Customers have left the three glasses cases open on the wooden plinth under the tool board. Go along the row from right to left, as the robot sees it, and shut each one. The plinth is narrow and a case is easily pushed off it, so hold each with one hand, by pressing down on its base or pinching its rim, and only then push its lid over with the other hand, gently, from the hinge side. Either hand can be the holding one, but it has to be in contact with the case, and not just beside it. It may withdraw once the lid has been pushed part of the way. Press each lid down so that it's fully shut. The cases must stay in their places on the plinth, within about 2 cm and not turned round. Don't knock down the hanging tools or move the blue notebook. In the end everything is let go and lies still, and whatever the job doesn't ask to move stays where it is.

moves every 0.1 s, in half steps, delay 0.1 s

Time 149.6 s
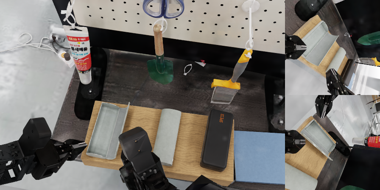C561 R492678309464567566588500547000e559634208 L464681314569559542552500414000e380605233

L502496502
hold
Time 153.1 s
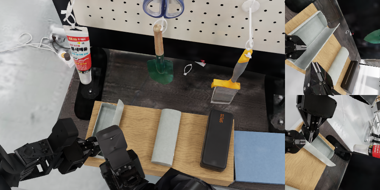C561 R481684312466567566589499546000e555630218 L475694320570557542551501414000e394616238

R474498504 L495510495
R482498503e501488520 L497504496
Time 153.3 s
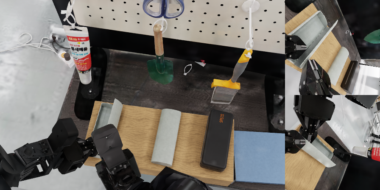C561 R479684313466567566589500546000e554629219 L475694320570557542551501414000e394616238

R488498502e510488521 L500496498
R501500504 L484484491
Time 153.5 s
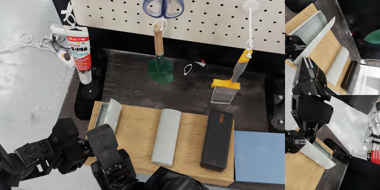C561 R477684313465567566589500546000e553629220 L475694320570558542551501414000e394616238

L469472485
R498500500 L451460476
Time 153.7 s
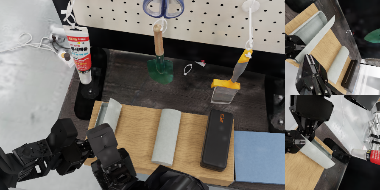C561 R477684313465567566588500547000e554628221 L473692319570559541551500414000e391614237

R496500501 L444452471
R488502502e503488518 L447456473
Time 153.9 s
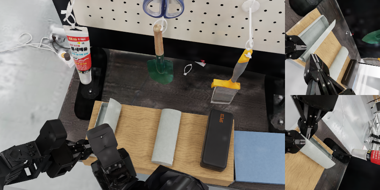C561 R477684313466567566588500547000e554628221 L468688316570559541551500414000e386611235

R478504504e495486521 L455460475
R481508507 L471472483
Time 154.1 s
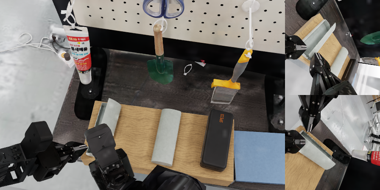C561 R475685313465567566589500546000e554627223 L463684313569559541551501414000e381606233

R477510506 L480480491
R472510505 L491488497
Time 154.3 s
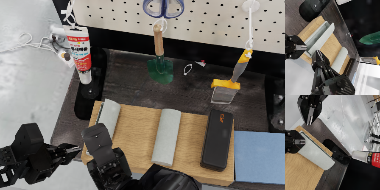C561 R474686314466567566589499546000e552626224 L460682311569559541551501414000e378603232

R472510503 L496492503
R480510501e491490516 L500496502
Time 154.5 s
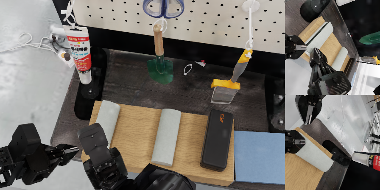C561 R472687314466567566589499546000e550626225 L460681311569559541551501414000e377602231

R488512500e499488516 L500496502
R498510502 L500496502
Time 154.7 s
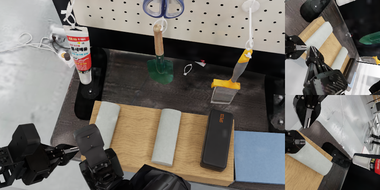C561 R469688314465567566589500546000e549625226 L460681311569559541551501414000e377602231

R502510502 L501494504
R500508498 L500496502
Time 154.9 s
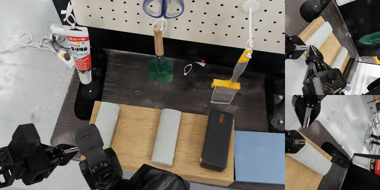C561 R469688315465566566589500546000e549624227 L460681311569559541551501414000e377602231

R499508496
R501508496
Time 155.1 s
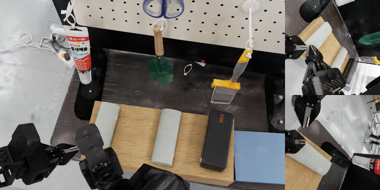C561 R469688315465566567589500546000e549624227 L460681311569559542551501414000e377602231

R501508496
R501508496
R501508496
R501508494
R501508494
R510488486500496500540 L483492497498498500540
R519468479500494500540 L468484493498496502540
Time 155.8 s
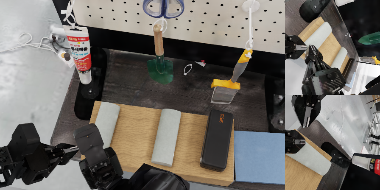C561 R470688315465566566588500547005e550624227 L459680311569559542551500414004e377602231

R540446463502492502540 L443474487497492507540
R558434447503488504540 L430468480495488507540
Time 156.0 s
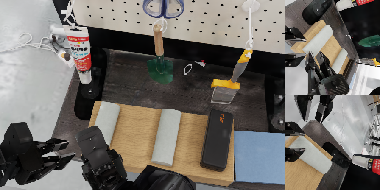C561 R472684312463566565587500549034e555625226 L455678310568560543553500415034e374598230

R567444444503488504540 L426468480497488507540
R566452448504490501540 L435470479497490507540
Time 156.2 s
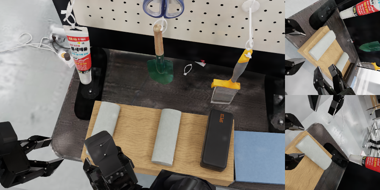C561 R478678306459565564585500553060e565624223 L448674309564562545557500418060e370591228

R546466460502492502538 L454482481497494505539
R530476475502494502525 L470488489498496502526
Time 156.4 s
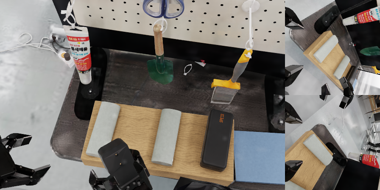C561 R484674301457565563583500556088e574623220 L442672307562563547560501420087e367585226

R512488486500498502513 L487496494498498502513
R503496493 L495500497
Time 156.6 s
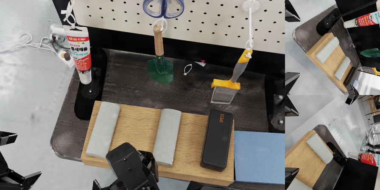C561 R486672299456564563582500558105e577623218 L439671306561564547561501421105e366583226

R498498498
R498496500
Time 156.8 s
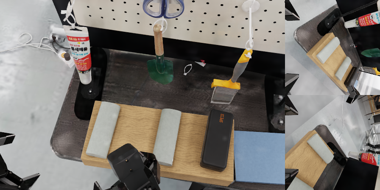C561 R487672299456564563582500557107e578623218 L439671306560565547561501421107e366582226

R498498498
R496498499
Re503494506
hold
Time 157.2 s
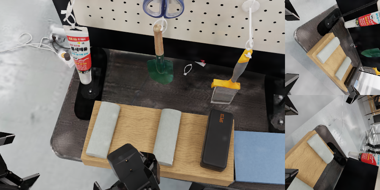C561 R486672298456564563582501557107e578623218 L439671306560565547561501421107e366582226

R503500504
R505500503
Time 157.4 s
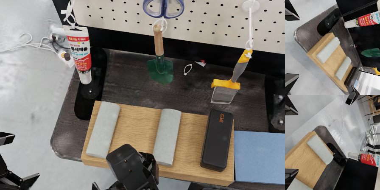C561 R486672298455564563582501558107e578622219 L439671306560565547561501421107e366582226

hold
hold
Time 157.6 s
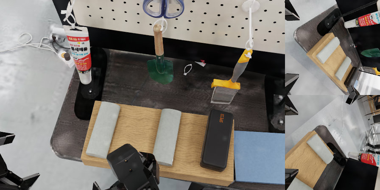C561 R486672299456564563582500557107e578622219 L439671306560564547561501421107e366582226

hold
hold
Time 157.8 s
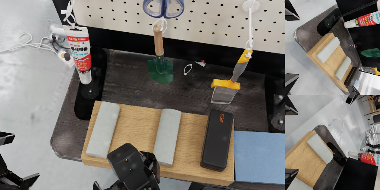C561 R487671299456564563582500557107e578622219 L439671306560565547561501421107e366582226

hold
hold
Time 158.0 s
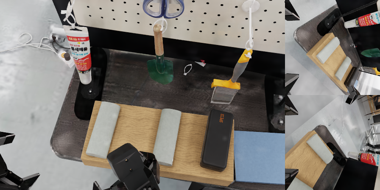C561 R486671299456564563582500557107e578622219 L439671306560565547561501421107e366582226

hold
hold
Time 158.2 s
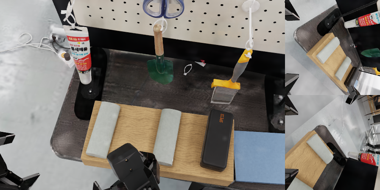C561 R486671299456564563582500557107e578622219 L439671306560565547561501421107e366582226

hold
hold
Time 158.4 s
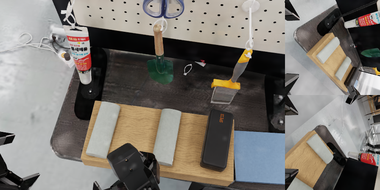C561 R486672299456564563582500557107e578622219 L439671306560565547561501421107e366582226

hold
hold
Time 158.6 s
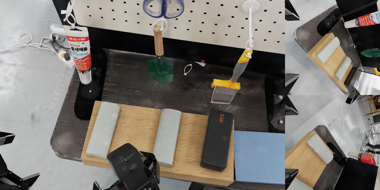C561 R487672299456564563582500557107e578622219 L439671306560565547561501421107e366582226

hold
hold
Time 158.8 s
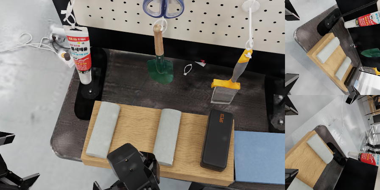C561 R487672299456564563582500557107e578622219 L439671306560565547561501421107e366582226

done
